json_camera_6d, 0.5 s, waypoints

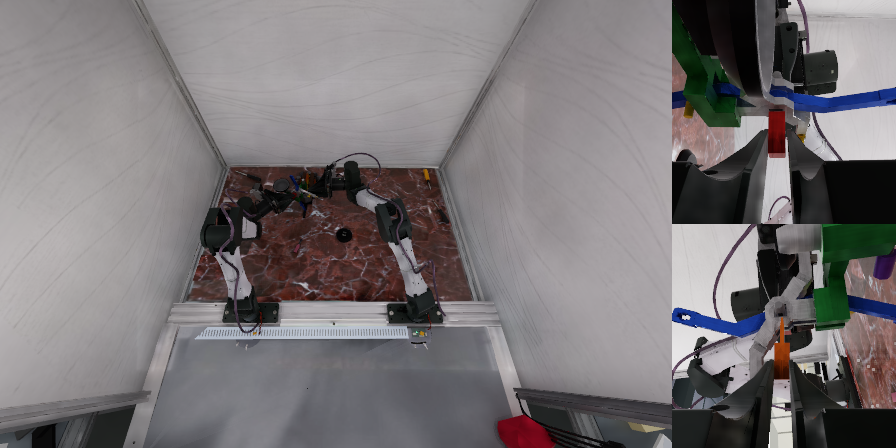R -107 -141 1023, -100 2 5, 5 60 80, 10. L -189 -115 1010, 71 -62 34, -4 -52 -85, 11. Camera 964, 1 -51 -86
{"right": {"position": [-0.107, -0.141, 1.023], "rotation": [0.016, -0.798, 0.603, 0.048, 0.603, 0.797], "gripper": 0.010}, "left": {"position": [-0.189, -0.115, 1.010], "rotation": [-0.706, -0.586, 0.397, -0.043, -0.524, -0.850], "gripper": 0.011}}

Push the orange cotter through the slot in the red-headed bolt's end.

{"right": {"position": [-0.107, -0.141, 1.023], "rotation": [0.000, -0.846, 0.533, 0.038, 0.533, 0.845], "gripper": 0.000}, "left": {"position": [-0.189, -0.114, 1.010], "rotation": [-0.706, -0.585, 0.399, -0.044, -0.526, -0.849], "gripper": 0.000}}
